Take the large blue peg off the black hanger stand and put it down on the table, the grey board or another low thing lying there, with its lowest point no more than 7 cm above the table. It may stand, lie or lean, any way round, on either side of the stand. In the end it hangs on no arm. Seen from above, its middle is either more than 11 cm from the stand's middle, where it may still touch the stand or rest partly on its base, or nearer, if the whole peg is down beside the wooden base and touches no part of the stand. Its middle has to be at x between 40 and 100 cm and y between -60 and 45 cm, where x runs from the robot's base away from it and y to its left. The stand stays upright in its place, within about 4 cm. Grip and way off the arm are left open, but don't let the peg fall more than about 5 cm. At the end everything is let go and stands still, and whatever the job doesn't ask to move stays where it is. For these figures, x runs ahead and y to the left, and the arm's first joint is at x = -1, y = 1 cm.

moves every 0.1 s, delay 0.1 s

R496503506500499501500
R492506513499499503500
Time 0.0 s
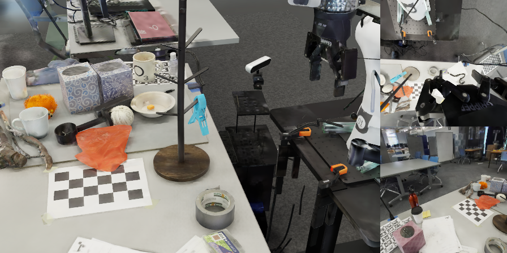C533 R574623474502599489530489405087e669550553

R484510525498497506500
R478513535498496509500
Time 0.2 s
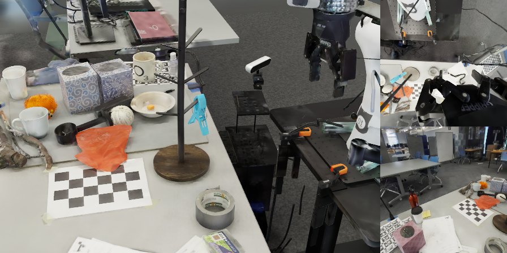C533 R573624475502599489530489405087e669550553

R477513539498496510500
R477514542498495511500
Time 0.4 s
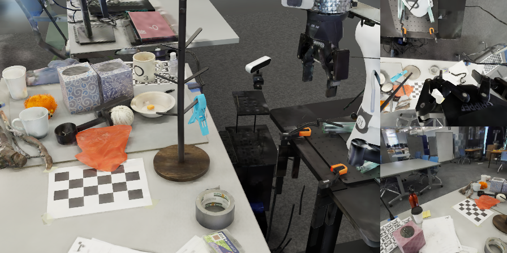C533 R570626479500599488532489406087e670551554

R477513544498495511500
R476514546498495512500
